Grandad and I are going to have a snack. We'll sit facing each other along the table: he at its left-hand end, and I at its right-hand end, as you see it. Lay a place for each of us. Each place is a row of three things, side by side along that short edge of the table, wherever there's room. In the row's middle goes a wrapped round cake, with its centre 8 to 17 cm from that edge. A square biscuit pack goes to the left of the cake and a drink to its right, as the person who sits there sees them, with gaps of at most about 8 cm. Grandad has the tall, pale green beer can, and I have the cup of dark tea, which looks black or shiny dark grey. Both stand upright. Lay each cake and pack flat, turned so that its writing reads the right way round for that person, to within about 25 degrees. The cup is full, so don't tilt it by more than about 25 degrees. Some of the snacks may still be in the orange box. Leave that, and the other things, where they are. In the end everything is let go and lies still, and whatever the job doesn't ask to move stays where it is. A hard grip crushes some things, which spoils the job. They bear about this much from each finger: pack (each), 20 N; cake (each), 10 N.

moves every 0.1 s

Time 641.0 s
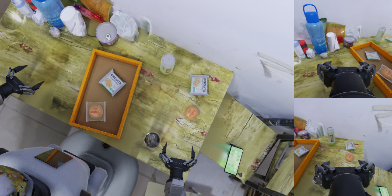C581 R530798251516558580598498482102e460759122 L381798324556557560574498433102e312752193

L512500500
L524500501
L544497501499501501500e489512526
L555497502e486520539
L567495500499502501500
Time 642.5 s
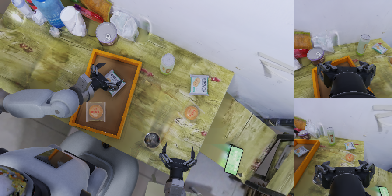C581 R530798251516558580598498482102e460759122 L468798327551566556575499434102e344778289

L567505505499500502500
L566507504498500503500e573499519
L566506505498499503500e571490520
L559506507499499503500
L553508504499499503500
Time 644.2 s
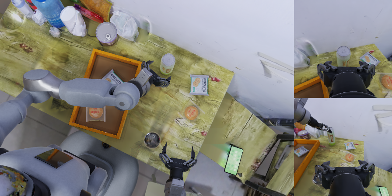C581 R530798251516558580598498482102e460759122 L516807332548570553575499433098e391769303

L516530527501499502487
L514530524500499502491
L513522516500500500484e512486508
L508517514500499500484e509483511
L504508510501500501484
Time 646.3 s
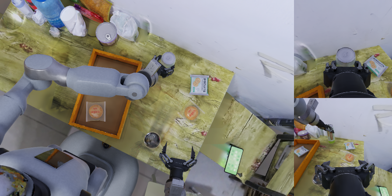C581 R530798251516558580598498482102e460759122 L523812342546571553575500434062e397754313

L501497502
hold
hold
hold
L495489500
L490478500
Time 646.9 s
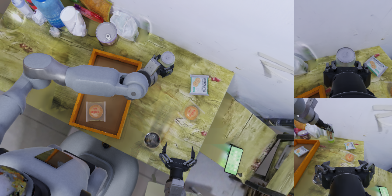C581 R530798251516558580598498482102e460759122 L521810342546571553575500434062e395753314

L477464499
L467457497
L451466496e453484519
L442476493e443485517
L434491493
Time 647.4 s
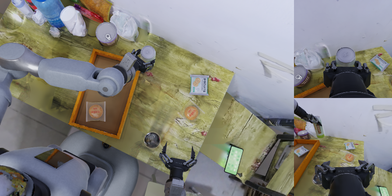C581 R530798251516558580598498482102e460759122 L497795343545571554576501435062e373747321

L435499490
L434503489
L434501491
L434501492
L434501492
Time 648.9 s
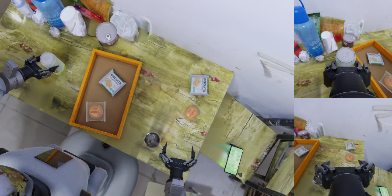C581 R530798251516558580598498482102e460759122 L393799337548570553574499433062e289692271

L427507498e507440466
L426507499e512446476
L425507498
L424507499
L424507499
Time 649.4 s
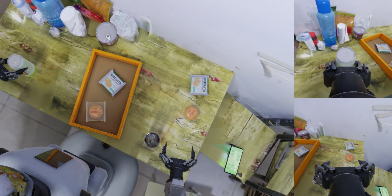C581 R530798251516558580598498482102e460759122 L359801335548570552574499433062e293670258

L423506499
L422506499e508487502
L422506500e506492506
L428512500
L434518500
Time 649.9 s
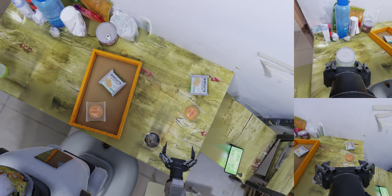C581 R530798251516558580598498482102e460759122 L325805334548570553575499433062e295668259

L457530500
L473538501
L489531500
L493522500
L495509502501499501540e495510495
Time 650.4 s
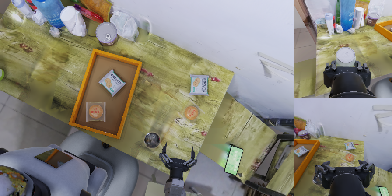C581 R530798251516558580598498482102e460759122 L317818334547571553575500434066e291678265

L497503500500500500540e495506490
L496501499499499500531
L495502498499499501512
L495502498
L496502497
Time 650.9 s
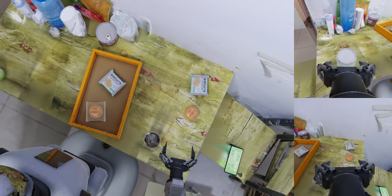C581 R530798251516558580598498482102e460759122 L317818335547570554575500434101e290679263

L497502497
L498501498
hold
hold
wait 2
L500489500
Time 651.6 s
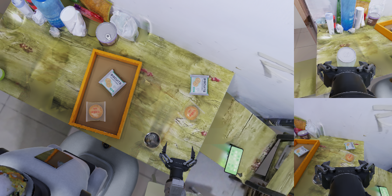C581 R530798251516558580598498482102e460759122 L316818334546571553575500434101e291678262

L500477500
L501460501
L504450500
L514457497498504503500
L526469492494507505500
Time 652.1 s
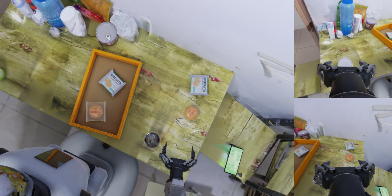C581 R530798251516558580598498482102e460759122 L318799333545574550574501432101e296664253

L545487485491512508500
L553501480489515511500
L564508475488516512500
L565508475489517513500
L568510473492516511500
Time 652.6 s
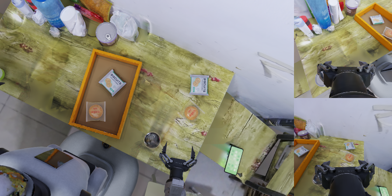C581 R530798251516558580598498482102e460759122 L343801323534591524555501416101e301657257

L569512473494515509500e501507529
L570514470495514507500e497517534
L569513471496513505500
L569514471496513504500
L568513473497512504500
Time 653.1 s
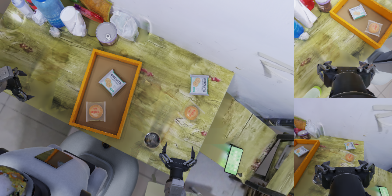C581 R530798251516558580598498482102e460759122 L375809309524597510535501406101e300670275

L568513473498512503500e500561557
L567513473499512502500e530539573
L567516472499512503500e565514590
L577519466498513502500e599503601
L589522460498514502500e629500602
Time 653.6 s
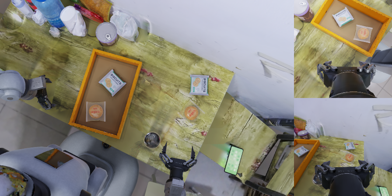C581 R530798251516558580598498482102e460759122 L399814302519598507521503402101e316681303

L596525454497515501500e645508589
L588523455497514500500e632514560
L565517469498511501500
L541510488500506501500
L531507493501504500500
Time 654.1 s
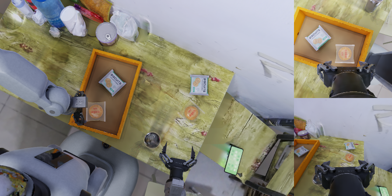C581 R530798251516558580598498482102e460759122 L431823286517599500502500400101e366685326

L515503498e526495499
L506500500e514492497
L501499503
hold
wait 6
L502509500
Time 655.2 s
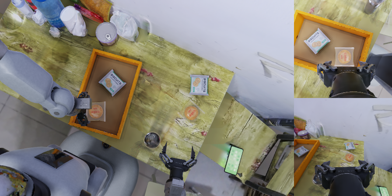C581 R530798251516558580598498482102e460759122 L434824285517598501502501400101e373684326

L503517501
L503529501
L505535502e524523504
L504533501e522521502
L503528502
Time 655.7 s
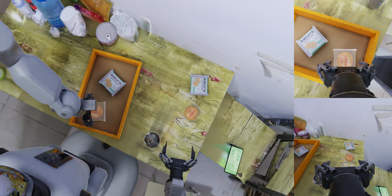C581 R530798251516558580598498482102e460759122 L437837285518598501502500400101e381693328

L502521501500500500495
L501516501500500500495
L501509501500500500495
L499504500500500501495
L499501499500500500495
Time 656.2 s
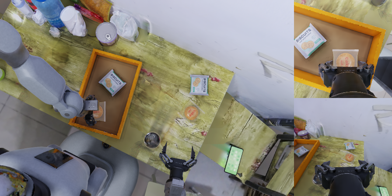C581 R530798251516558580598498482102e460759122 L438842286517598501502501400094e384698328

L499500499500501500495
L499500499500501500495
L498501499500500500495
L499501500500500500495
L499501500499500500495
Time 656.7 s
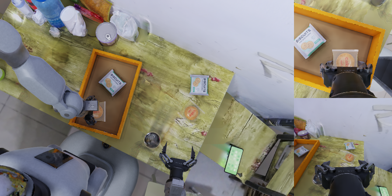C581 R530798251516558580598498482102e460759122 L438842286518598501501500400089e383698328

L499500500499500500495
L499492500500500501508
L500484500
L503470500
L502462500
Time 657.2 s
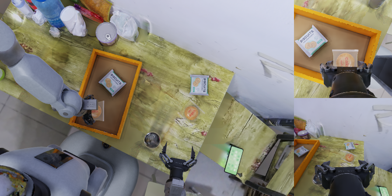C581 R530798251516558580598498482102e460759122 L437835286516599501502500400089e381692328

L502462500
L502466498
L502481498
L502493499e501491497
Le503495498
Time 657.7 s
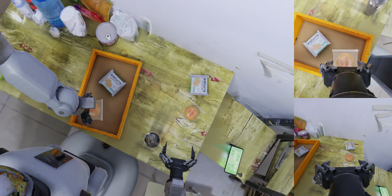C581 R530798251516558580598498482102e460759122 L437824286517599500501500400089e377683326

hold
hold
L502499499
hold
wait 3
L491500507500497499500
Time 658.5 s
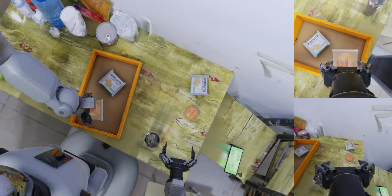C581 R530798251516558580598498482102e460759122 L437824286517598500502500400089e376682325

L481500513500494499500
L466501522500491501500
L460500526500489501500e458490495
L452501532500486500500
L447501533500485500500
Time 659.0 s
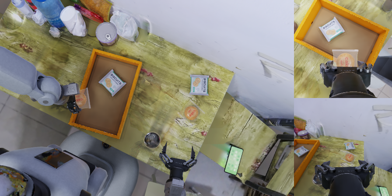C581 R530798251516558580598498482102e460759122 L419824299517598504521500402089e355678323

L444501535500485501500
L446501535500485500500
L446502537500484500500
L445502537500484501500
L446502538500484500500
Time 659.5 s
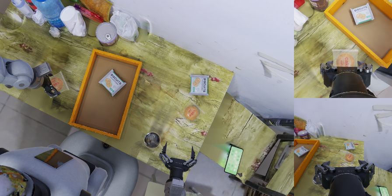C581 R530798251516558580598498482102e460759122 L392825317516598508546500411089e327676311

L446502538500484500500e469492475
L445503539500484501500e480491480
L444503541501485501500
L444504539501484500500
L444505539501484501500
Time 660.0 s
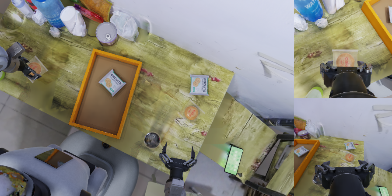C581 R530798251516558580598498482102e460759122 L365826336513598511568499427089e316674301

L444505539501484501500
L443505540501485500500
L443506540500484500500e496506499
L442506540500484501500e497509502
L448512535501487502500
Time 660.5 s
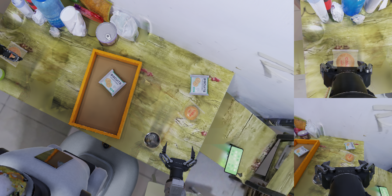C581 R530798251516558580598498482102e460759122 L339829355510598515585500447089e312677300

L454519529500488501500
L471529517500492500500
L482534512501495501500e498531511
L493529502e504521512
L496519501
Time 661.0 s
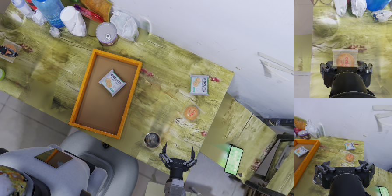C581 R530798251516558580598498482102e460759122 L329841361508598516590500456089e310689304

L498509500500500500514
L497504499500500500513
L498501499500500500510
L498501498e503499503
L498502498e503499503
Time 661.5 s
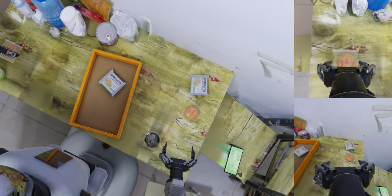C581 R530798251516558580598498482102e460759122 L329843362508598516590500456101e311690304

L498501498
hold
hold
hold
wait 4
L501488500
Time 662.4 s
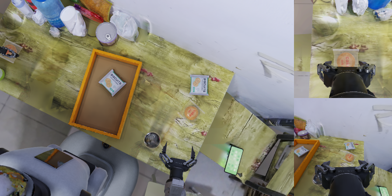C581 R530798251516558580598498482102e460759122 L328842361508598516590500456101e312688304

L500476500
L504461501500501500500
L506452498499503500500
L523461494499510500500
L537475488499515501500
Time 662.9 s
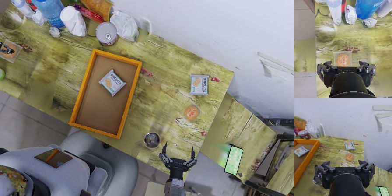C581 R530798251516558580598498482102e460759122 L334824360508599514585501448101e316674302

L553489479498521501500e525480509
L562493480498525501500e529485514
L565498477497527501500
L565498477498526502500
L565498477498526502500
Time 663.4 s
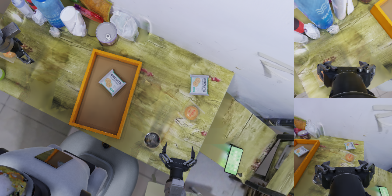C581 R530798251516558580598498482102e460759122 L364821351510599508554501416101e331667308

L565499477498527502500
L563500477498527502500
L563500478499527502500
L563501479499526502500
L563501478499526502500
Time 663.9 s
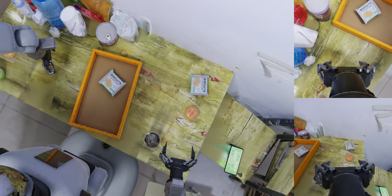C581 R530798251516558580598498482102e460759122 L397821340508600501509500400101e354665316

L563501479500526502500
L562502481500526502500
L562502481500527503500
L563502483501527502500
L565502483502526501500
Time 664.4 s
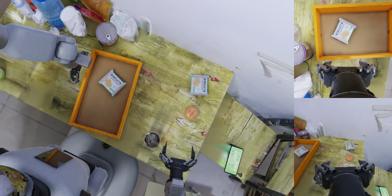C581 R530798251516558580598498482102e460759122 L428821329503600498462500407101e383666318

L563502483502525502500e543515499
L559502484501523502500e534518500
L555502487501520500500
L542501491502516500500
L532500493501512500500e513514502
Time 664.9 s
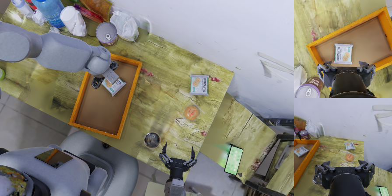C581 R530798251516558580598498482102e460759122 L453822321500600500431500428101e401672315

L517500498500506500500e500513506
L507500500
L501499503
L501500502
L501500502
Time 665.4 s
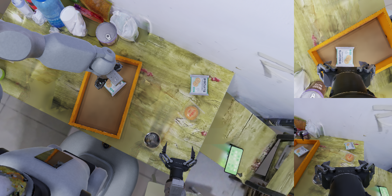C581 R530798251516558580598498482102e460759122 L456822321500600500429500430101e401675317

hold
hold
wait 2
L500509500
L500518500
L499530499
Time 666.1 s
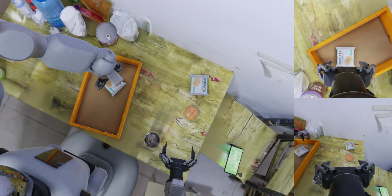C581 R530798251516558580598498482102e460759122 L456827321500600500429500429101e402679318

L500536500e499538514
L500535499500500501495e496539514
L501529498500499500495
L503520500500500499490
L501515500500500500490
